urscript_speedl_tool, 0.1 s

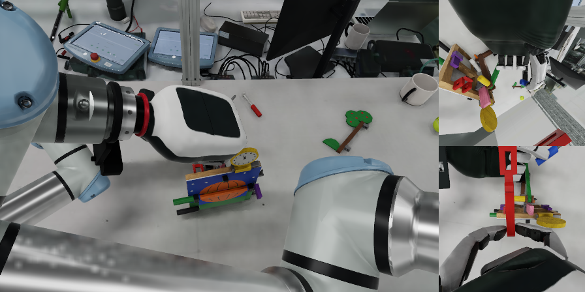R -12 464 300, -4 98 17, 97 0 24, 12, tips 23 113 201, 29 138 202, 11 102 144, -14 105 142, -31 108 141. L 29 550 440, 96 -28 -5, 28 92 25, 14, tips -28 104 208, -30 133 209, -15 98 148, 10 103 143, 26 109 141. Camera 804, 4 85 52, 100 -4 0

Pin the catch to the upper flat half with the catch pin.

speedl(in_tool([-0.120, -0.020, 0.161, -0.03, 0.02, 0.05]), a=5) # right
rq_move(255) # right
set_thumb([0.000, 0.000, 0.000]) # right
set_index([0.000, 0.000, 0.000]) # right
set_middle([0.000, 0.000, 0.000]) # right
set_ring([0.000, 0.000, 0.000]) # right
set_little([0.000, 0.000, 0.000]) # right
speedl(in_tool([0.000, 0.000, 0.000, 0.00, 0.00, 0.00]), a=5) # left
rq_move(255) # left
set_thumb([0.000, 0.000, 0.000]) # left
set_index([0.000, 0.000, 0.000]) # left
set_middle([0.000, 0.000, 0.000]) # left
set_ring([0.000, 0.000, 0.000]) # left
set_little([0.000, 0.000, 0.000]) # left
